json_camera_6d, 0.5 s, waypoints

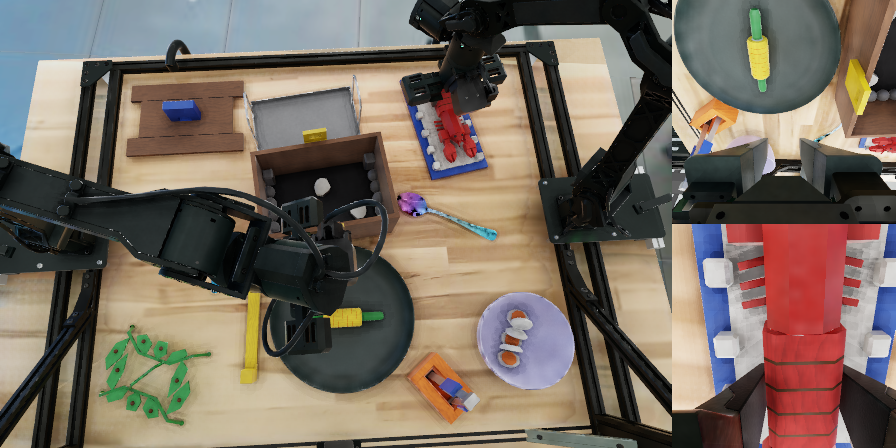R 213 -249 806, 0 26 97, -97 23 -6, 35. L -7 76 553, 50 22 84, -7 -95 29, 29. Camera 748, 0 -27 -96
{"right": {"position": [0.213, -0.249, 0.806], "rotation": [0.237, 0.939, -0.249, -0.972, 0.229, -0.063], "gripper": 0.035}, "left": {"position": [-0.007, 0.076, 0.553], "rotation": [-0.863, 0.205, 0.461, -0.072, -0.955, 0.289], "gripper": 0.029}}

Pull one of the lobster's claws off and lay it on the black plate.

{"right": {"position": [0.201, -0.152, 0.697], "rotation": [-0.331, 0.866, -0.376, -0.943, -0.322, 0.086], "gripper": 0.000}, "left": {"position": [-0.007, 0.076, 0.553], "rotation": [-0.863, 0.205, 0.461, -0.072, -0.955, 0.288], "gripper": 0.030}}
